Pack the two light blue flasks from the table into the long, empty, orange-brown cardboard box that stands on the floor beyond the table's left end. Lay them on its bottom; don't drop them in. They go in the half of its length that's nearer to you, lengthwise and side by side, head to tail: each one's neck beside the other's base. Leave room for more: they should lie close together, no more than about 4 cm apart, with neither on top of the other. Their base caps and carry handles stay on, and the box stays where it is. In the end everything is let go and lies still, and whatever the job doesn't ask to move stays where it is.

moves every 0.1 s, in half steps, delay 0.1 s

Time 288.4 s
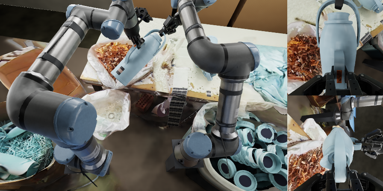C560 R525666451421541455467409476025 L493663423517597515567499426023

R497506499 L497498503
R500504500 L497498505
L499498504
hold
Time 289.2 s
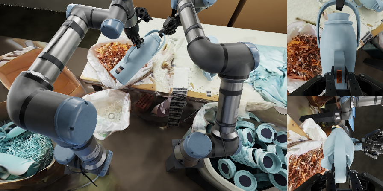C560 R525667451420540455467408477025 L493663424517597515567500426023

hold
hold
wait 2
R500498500501500502539
R500498500501500502539
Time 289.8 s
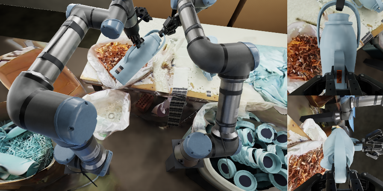C560 R525667451421540454467409477025 L493662424517597515567500426023

R503498503501500502539 L496502499498498501490
R506496504500500500539 L490504501
R523496507502494499529 L468508504497492499490
R538496506504486499514 L444514510495486497490
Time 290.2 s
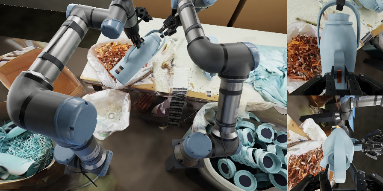C560 R526667451420540454467408477064 L493663424517597515568500426023

R561506499509468497500 L406522516492478496490
R579514491516454497500 L375528524492470494490
R599532474523430494500 L340536532489460493490
R613548459529410492500 L312542537487454494490
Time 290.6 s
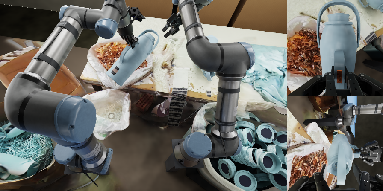C560 R535668450431545443471411465064 L478666427517598514576496435023

R623562445535394491500 L292546541487448492490
R626574435539382491500 L282548541487446492490
R629580430541374491500 L275550541487444492490
R629584430543372490500 L273552541485444492490
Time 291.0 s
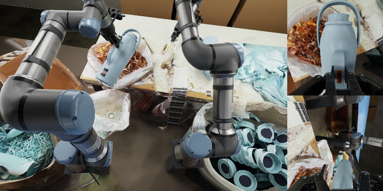C560 R548676443459556428486418445064 L456671432517598513587491451023

R629584432543370490500 L273552541484444490490
R629584432544368487500 L272552542484444490490
R629584432544368487500 L272554542484444490490
R629584432544368487500 L272554542484444490490
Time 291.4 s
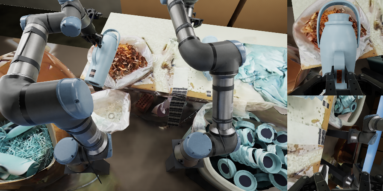C560 R565687434507572431522431431064 L426678438519598511596484477023

R627584433544368487500 L272552544484444490490
R627584433544370487500 L272552544484444490490
R625584433544370487500 L272552544484444490490
R623584432544370487500 L272552544486444490490
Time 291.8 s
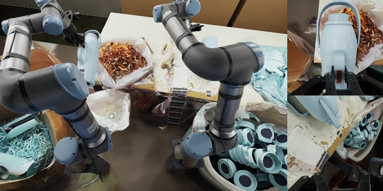C560 R578696427539580455552441439064 L402683443520598509598480498023

R622586436544374487500 L270552544487444492490
R619586440542378488500 L270552544487444492490
R614590450539394489500 L270552544485444492490
R609590460532410489500 L272552544484444490490
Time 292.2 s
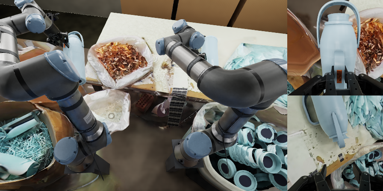C560 R593707420555583496577447463064 L374689449521597509595477522023

R594586473525434492500 L272554544484444490490
R583580483516452492500 L272554542484444490490
R563564492511470494500 L278566542486446490490
R548550499508484497500 L285576539487446492490
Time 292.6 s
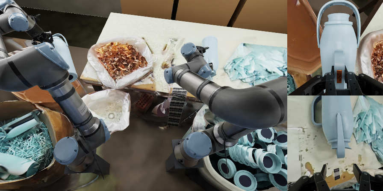C560 R604718417556581519583448480064 L347695454523597508586476544023

R532534500504492499500 L299598537487450492490
R519522500 L313616534487452492490
R511512501 L331642531489458493490
R506506500 L345660528489460493490
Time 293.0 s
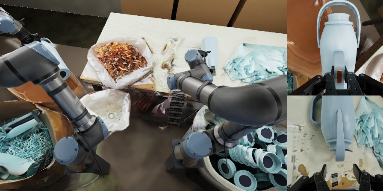C560 R607722417555580522583448482064 L323707459525597508574476562023

R502504499 L369678524492466494490
L387688521492470494490
L413694516494478496490
L432696512495482497490
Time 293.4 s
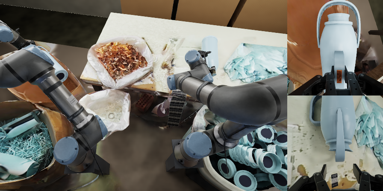C560 R608722417555580522583448482064 L308728462526596508564477573023

L456698506497488497490
L472698503497494499490
L485698499
L495698497
